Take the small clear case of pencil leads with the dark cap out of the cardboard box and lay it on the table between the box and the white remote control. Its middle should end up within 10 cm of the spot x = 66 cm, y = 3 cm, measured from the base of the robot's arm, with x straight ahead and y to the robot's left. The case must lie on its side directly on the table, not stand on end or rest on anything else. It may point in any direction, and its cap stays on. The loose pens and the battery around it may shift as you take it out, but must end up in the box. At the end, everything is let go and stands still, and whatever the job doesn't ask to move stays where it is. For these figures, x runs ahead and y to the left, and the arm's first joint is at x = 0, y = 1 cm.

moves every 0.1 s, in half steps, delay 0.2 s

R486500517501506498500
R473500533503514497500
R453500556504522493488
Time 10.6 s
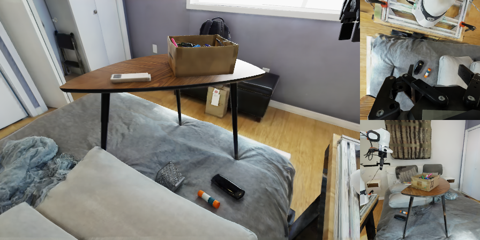C537 R594526357513597479457487411085e672459293

R439498573506528489488
R435496580506530487491
R431496585504532487491
R428496588506532487492
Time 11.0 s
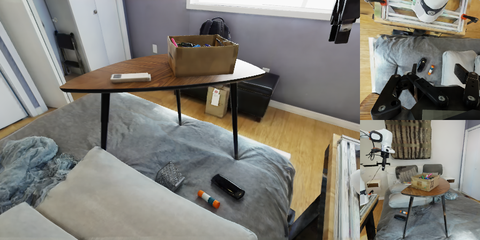C537 R587527365513597481446491416072e664454298

R427496590506534487494
R442494570506526489500
R440494569504528489492
R437492572506530489492
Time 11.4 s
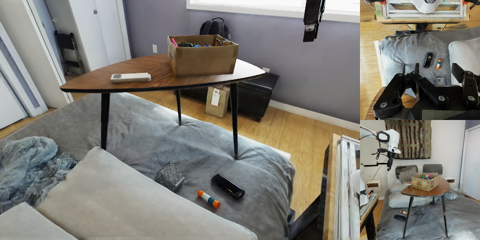C537 R578528376516597481435496424064e652449306

R430492581507532490493
R443492568505526491500
R440494569505526491491
R437496572505528491492
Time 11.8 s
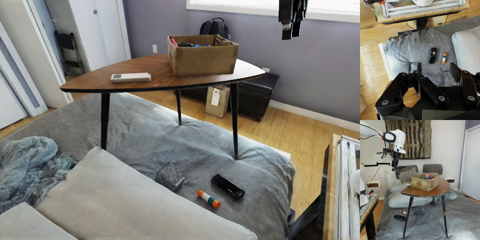C537 R571528384518597481426500432056e643447313

R431494579506532489492
R443494566505526491500
R440494569505528491492
R440494571505530491492
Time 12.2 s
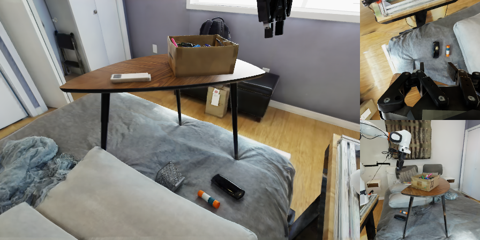C537 R562528394519596482418506443046e632447322

R433490577506532489494
R446490563503526490500
R446492563502526488492
R443492566502528488492
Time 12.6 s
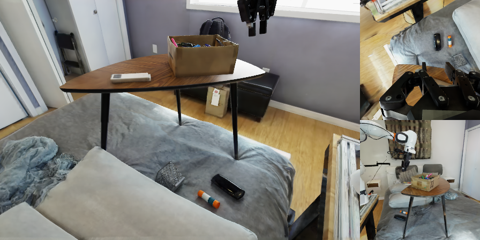C537 R555529403520597483412510453039e624449329

R439492573502530488492
R450492559501524490500
R452498558499520489500
R456502553499518491500
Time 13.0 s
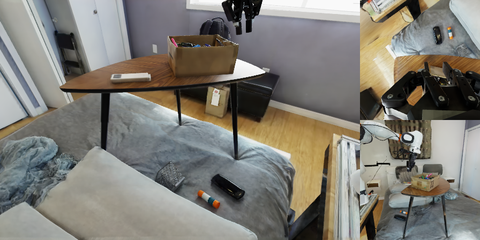C537 R547529412521596483408514464031e615452337

R459502550500516494500
R464502547500514494500
R471498537497512495500
R476498530497510497500
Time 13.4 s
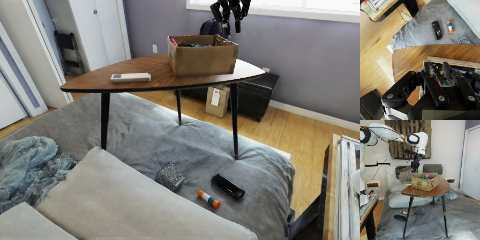C537 R541532419523596483406517470031e607457344

R480496523497508497500
R483496520496506499500
R484496516496506499500
R487496515496506499500
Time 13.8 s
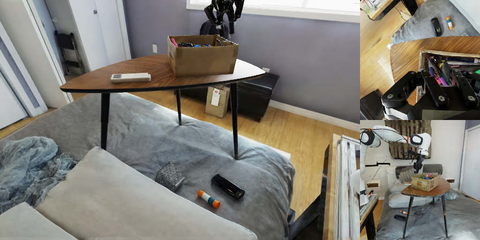C537 R538533423524595482406518471031e603461349

R488496513496506499500
R489496509496506499500
R492494506496506499500
R495492503498506499500
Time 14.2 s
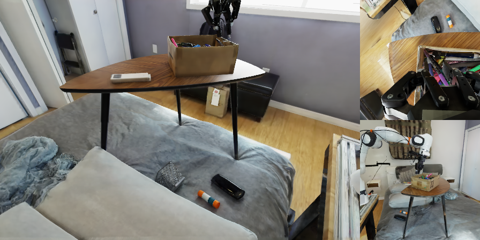C537 R537534426524595483406519472031e601463351

R498490499497506501500
R499488497497506501500
R499488497497506501500
R499488497497506501500
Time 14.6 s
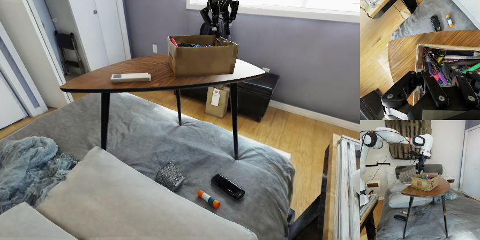C537 R536535426524595483406519472031e600463352

R501490496
R501494498
hold
hold
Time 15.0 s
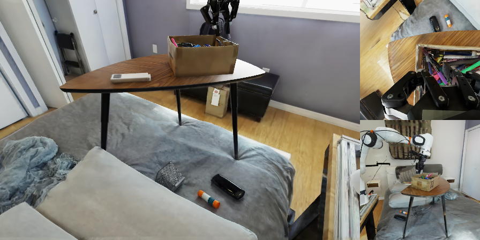C537 R536533426523595481405518474031e600464352

hold
hold
hold
hold
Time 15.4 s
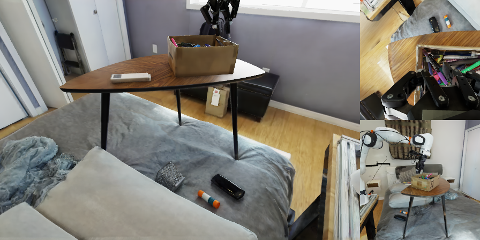C537 R536533426523595481405518474031e600464352

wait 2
R497516495
R493532489
R490554484
R487566481
R488562484
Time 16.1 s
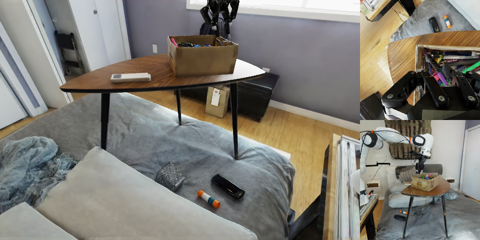C537 R536537425524595479405518474031e599464352

R493556483502500501500
R499548485
R500538487
R501534490
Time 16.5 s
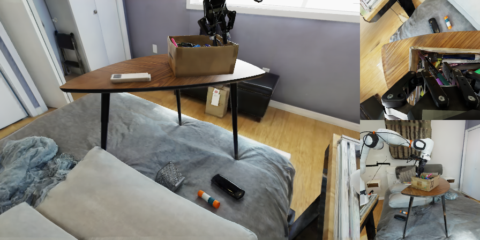C537 R535543423525594479405519474031e599465352

R501530490505500504500
R501528490505500504500
R504526489505500504500
R504520489505500504500
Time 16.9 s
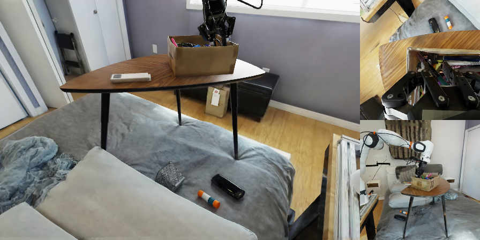C537 R535548423525594478405520475031e598465352

R504518487505500504500
R504516487505498504500
R502512486505498504500
R502512486505498504500
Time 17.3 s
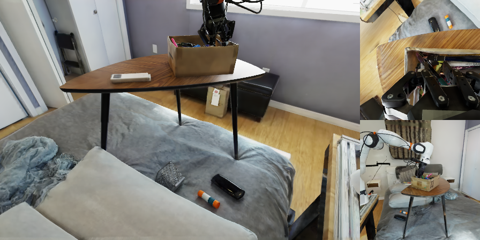C537 R535549423525594478405520475031e599465352

R504512487
R504510489
R504510489
R504510489
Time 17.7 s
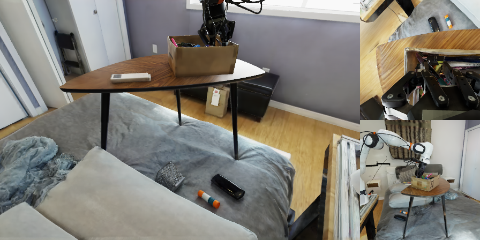C537 R535550423525594479405520475031e599464352

R506510487
R508510488
R512508489
R511508493
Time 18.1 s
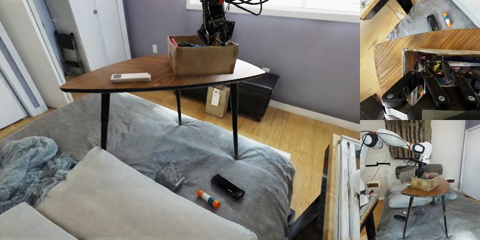C537 R535550422523595481405518475031e600463351

R507504498
R504502501
R501502503
R501502504
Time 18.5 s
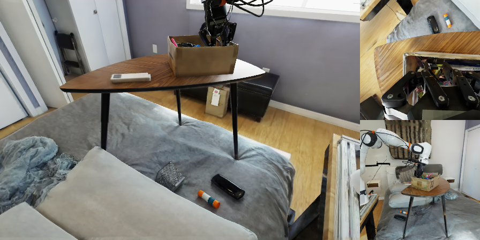C537 R536551421523595481405518475031e601462349

R501502504
hold
hold
hold
hold
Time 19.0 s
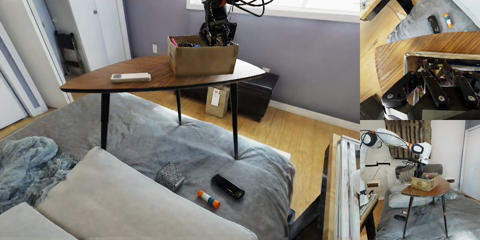C537 R536551421524595481405519475031e601462349

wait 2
R497502501498500499469
R497502501498500499469
R497502501498500499472
R497500503498500499481
R497498501500500500485
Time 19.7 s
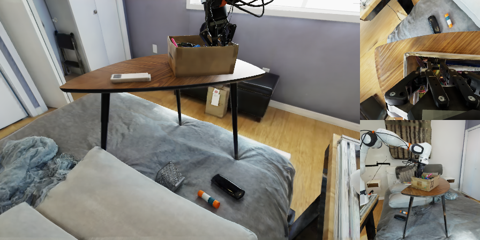C537 R536551421524595481405519475015e601462350

R497498501500500500485
R497498501500500500485
hold
hold
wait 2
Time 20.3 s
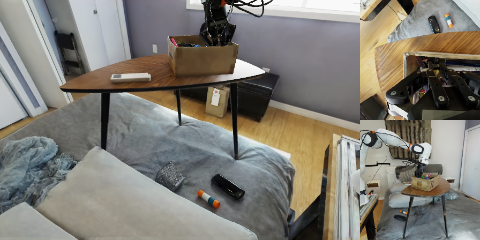C537 R536551421524595481405519475015e600462350

hold
R495478503
R491458503
R485428501
R479406502
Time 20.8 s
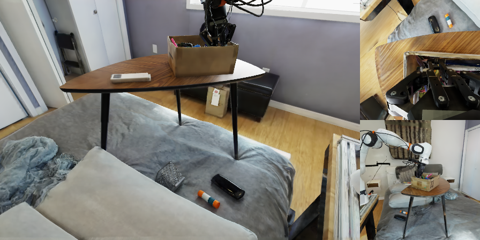C537 R536550422524595481405519475015e600463350

R468392494511500506490
R463388486518500508490
R453394470530498512490
R450398453538498512490
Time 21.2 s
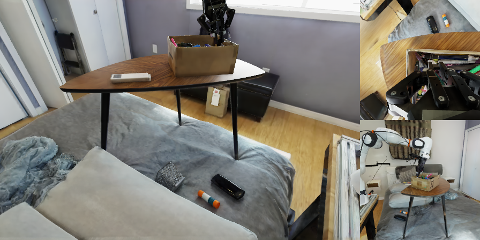C537 R529534422521597486404517476015e601461348

R441422441543498516490
R437450436545498517490
R459480443536498513490
R463496444534496513490
